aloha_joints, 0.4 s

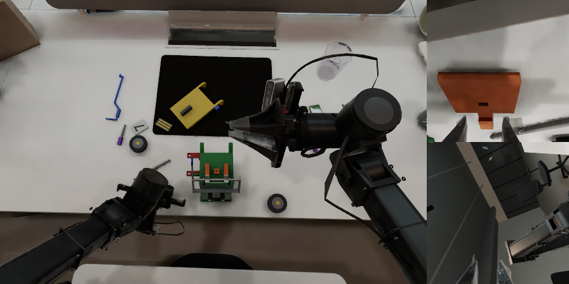R joints 16 88 70 23 -76 120, 314 -37 358, -3 100 1, -42 0 -91, 17. L joints -35 87 39 -14 -12 161, 289 142 18, 46 -11 -88, 23 97 -1, 26. Camera 143 -4 756, 35 1 -94, 4 -100 0
[-0.616, 1.514, 0.687, -0.243, -0.203, 2.814, 0.30, 0.284, 1.532, 1.219, 0.407, -1.322, 2.088, 0.19]

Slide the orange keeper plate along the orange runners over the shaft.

[-0.607, 1.548, 0.691, -0.221, -0.199, 2.815, 0.00, 0.284, 1.532, 1.219, 0.407, -1.322, 2.088, 0.21]
